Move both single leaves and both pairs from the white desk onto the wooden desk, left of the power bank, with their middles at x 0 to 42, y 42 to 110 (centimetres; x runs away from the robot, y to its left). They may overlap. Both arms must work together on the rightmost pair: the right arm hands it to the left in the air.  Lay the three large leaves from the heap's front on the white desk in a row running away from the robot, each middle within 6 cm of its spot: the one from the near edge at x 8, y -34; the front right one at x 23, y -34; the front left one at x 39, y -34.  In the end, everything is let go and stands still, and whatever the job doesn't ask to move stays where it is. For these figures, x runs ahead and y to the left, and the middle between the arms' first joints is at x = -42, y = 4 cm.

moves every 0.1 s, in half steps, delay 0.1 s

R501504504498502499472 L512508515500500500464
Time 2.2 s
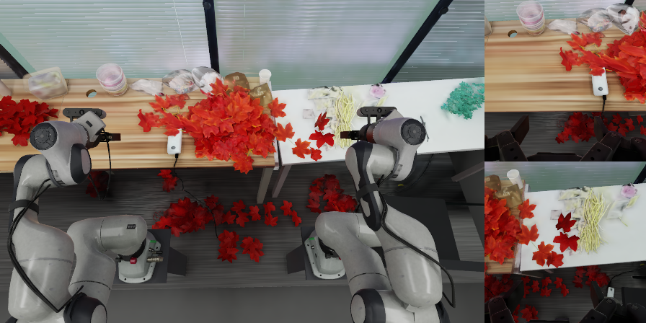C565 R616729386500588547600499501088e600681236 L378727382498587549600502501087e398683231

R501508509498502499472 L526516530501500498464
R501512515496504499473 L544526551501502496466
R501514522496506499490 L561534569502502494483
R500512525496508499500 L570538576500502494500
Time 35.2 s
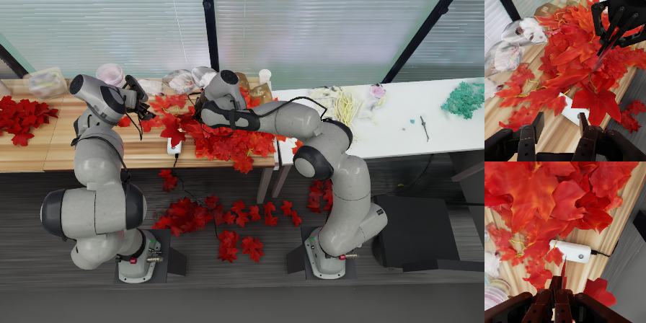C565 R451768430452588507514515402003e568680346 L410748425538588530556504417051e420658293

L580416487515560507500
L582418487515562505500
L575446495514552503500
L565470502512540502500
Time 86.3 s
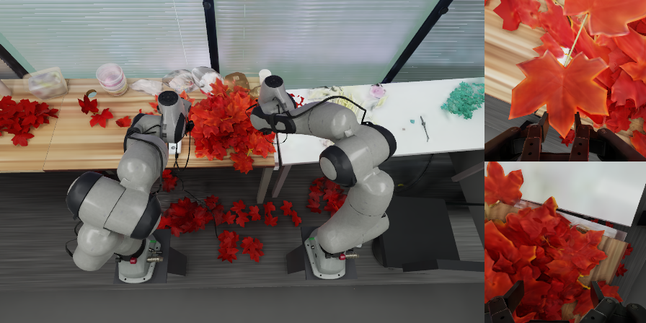C565 R532789431496600504536505407088e586665335 L435780414494599515590499543037e429662297

R511516485504456506500 L395524480498440506490
R511516485504456506500 L393528479496440505490
R511516485504454506500 L393532479496440505490
R512516483503454505500 L395534480496440505490
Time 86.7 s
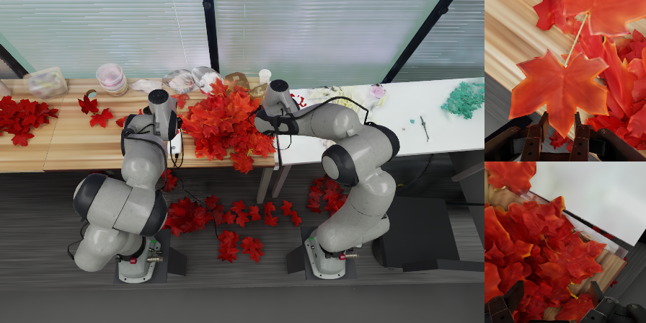C565 R535792429493600504557507418088e588665335 L422781415490598514575498566037e432664299

R511516485503456505500 L395542480494442504490
R511516485503456505500 L395548480494442504490
R511514487504458506500 L396554482494442504490
R509514486504458506500 L398556483496444505490
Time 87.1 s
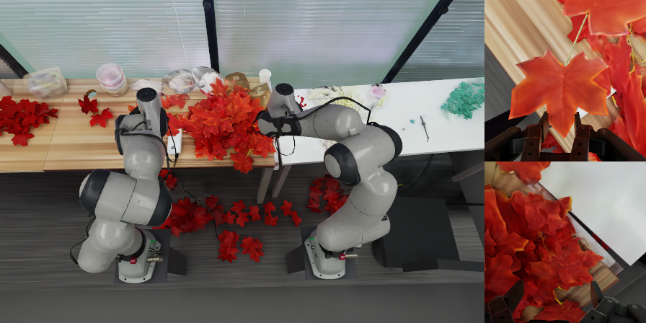C565 R539796428491600504575509434088e589664335 L408784416487599510555499583037e434665304

R504508489503468505500 L422546487496456505490
R501506490503470503500 L427546493499460504490
R501506492503470503500 L427548499501460504490
R501506492503472505500 L428548501501462504490
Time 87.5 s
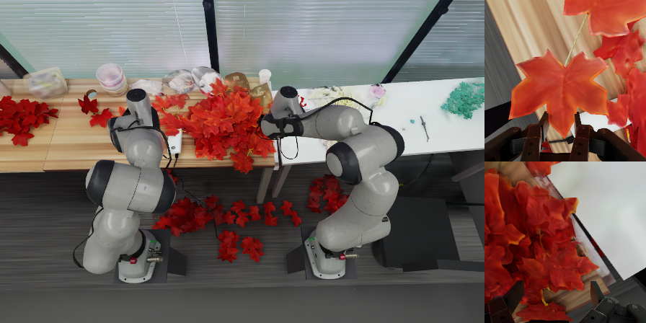C565 R541799426490599503585511449088e591664336 L396790415486599506536500593037e435668312

R503508492503472505500 L423554502500462506490
R503510492503472505500 L420558505500464506490
R503512492503472505500 L420562507500462506490
R497508495503480505500 L439548505500472506490
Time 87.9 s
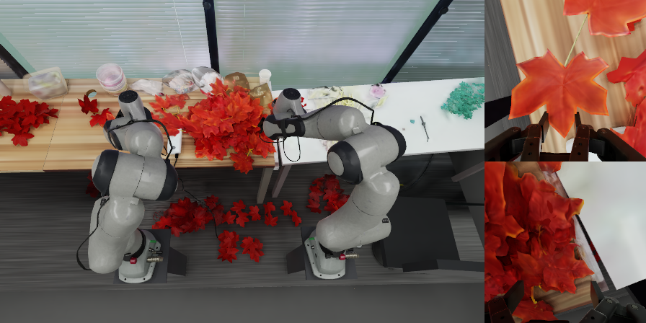C565 R543800425488599503592512463088e592664336 L385798416485599503519500598037e435671321

R495514496501480504500 L439548507500472506490
R495520496501478504500 L437550511501470504490
R495528496503474505500 L430558513501468504490
R492526499503480505500 L442546510500474506490
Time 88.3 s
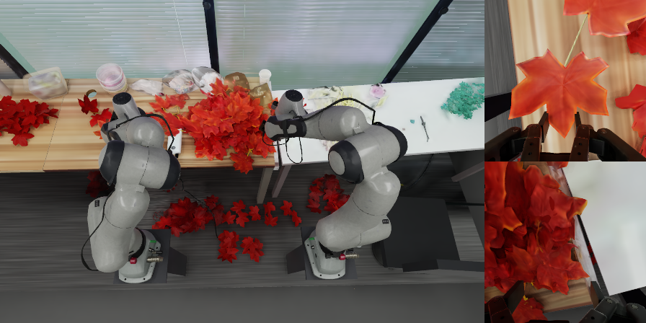C565 R545802424488599502596512474088e592664336 L376805417485599500506501600037e435676331

R487536502501486504500 L442544510502476507490
R482542504499492504500 L449538513502476507490
R479544506499494504500 L456534513503476505490
R480544508501494504500 L458530511503478505490
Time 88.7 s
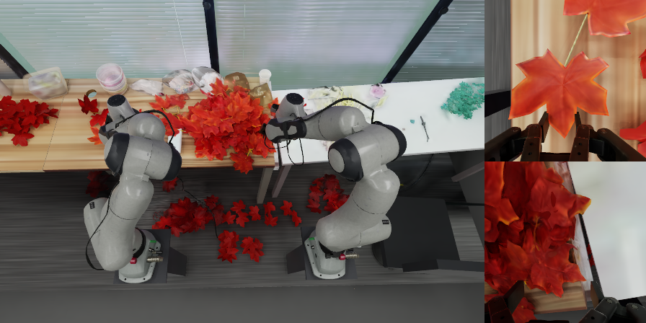C565 R546806423487599502597513481088e593666338 L367812418485599498495501600037e434681339

R480540508501494504500 L465524511503482505490
R482530509 L475516511503486505490
R482524509 L482510509503488505490
R482520511 L484508510503488503490
